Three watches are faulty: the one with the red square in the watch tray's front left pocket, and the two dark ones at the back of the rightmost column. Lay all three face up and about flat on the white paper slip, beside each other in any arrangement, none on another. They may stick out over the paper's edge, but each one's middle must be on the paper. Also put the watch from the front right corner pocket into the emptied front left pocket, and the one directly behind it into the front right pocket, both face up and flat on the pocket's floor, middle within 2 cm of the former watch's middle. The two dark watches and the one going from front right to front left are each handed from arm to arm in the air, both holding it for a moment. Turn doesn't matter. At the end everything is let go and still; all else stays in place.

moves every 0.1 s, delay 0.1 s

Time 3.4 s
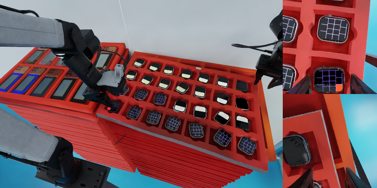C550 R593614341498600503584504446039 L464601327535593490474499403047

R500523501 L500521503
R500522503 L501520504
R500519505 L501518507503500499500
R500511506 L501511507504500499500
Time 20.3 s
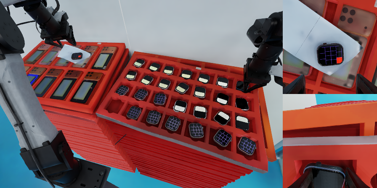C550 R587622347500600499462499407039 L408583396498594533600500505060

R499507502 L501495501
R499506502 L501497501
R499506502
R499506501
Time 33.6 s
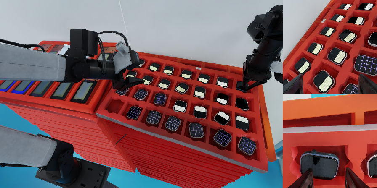C550 R586616346496600496462495408039 L488587345579551534517536408065

R514482498502501496500
R507491499501500497500
R502499499
R500503499
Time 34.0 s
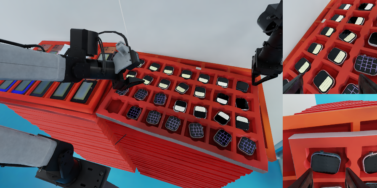C550 R590611345499600499461498408039 L488587345579551534517536408065

R499503500
R499503500
R499502500
R500502500
R499502501
R499501501
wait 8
R500507501
R499512502
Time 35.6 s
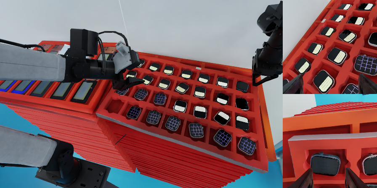C550 R590611345499600499461498408039 L488587345579551534517536408065

R499519503
R498526502
R499530502
R498532500497500500500
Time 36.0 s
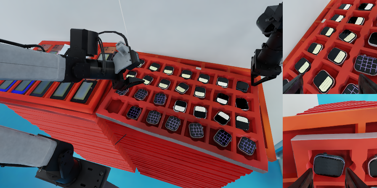C550 R590615347500600500461500408039 L488587345579551534517536408065

R499525500
R499517499
R499511499
R499510498
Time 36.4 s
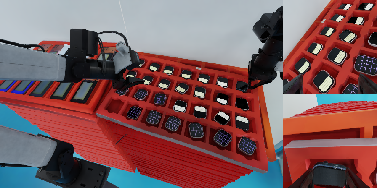C550 R590618347500600500461500408039 L488587345579551534517536408065

R499510497
R499510497
R499509497
R499507497
R499503498
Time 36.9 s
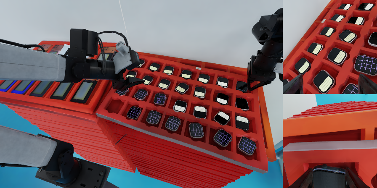C550 R590620347499600499461498408039 L488587345579551534517536408065

hold
hold
R499500500500500500515
R499500500500500500515
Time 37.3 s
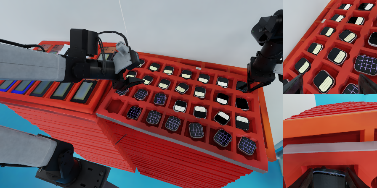C550 R590621347499600498461498408045 L488587345579551534517536408065

R499500500500500500508
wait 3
R500503501
R500505501
R500508501
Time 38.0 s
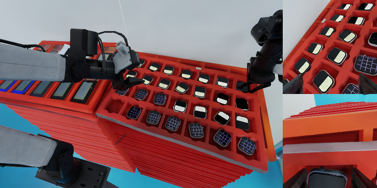C550 R590621346499600498462498408053 L488587345579551534517536408065

R500509501
R499507502
R498505503
R498503502501501500490
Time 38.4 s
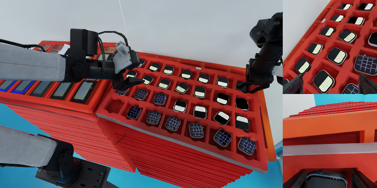C550 R589623346499600498462498408053 L488587345579551534517536408065

R498502500501501500490
R498502499500500500494
R497502497
R496502498499500501507
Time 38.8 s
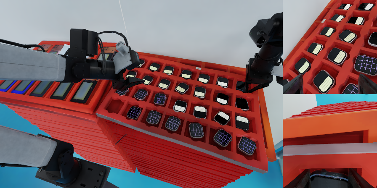C550 R590623347500600499461499408045 L488587345579551534517536408065

R495502499499500501507
R492502501
R489502504
R490502504
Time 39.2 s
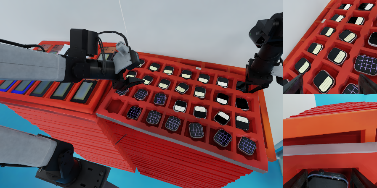C550 R589623346501600498461498408051 L488587345579551534517536408065

R490502504
R492503504
R493504503
R493504503500499503487
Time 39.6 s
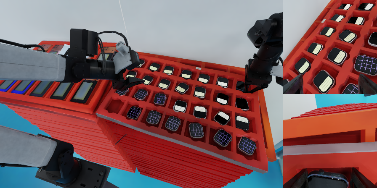C550 R589623346502600498460499408051 L488587345579551534517536408065

R493503504500499503487
R492503501499499503492
R492503501499499503494
R492503501499499503494
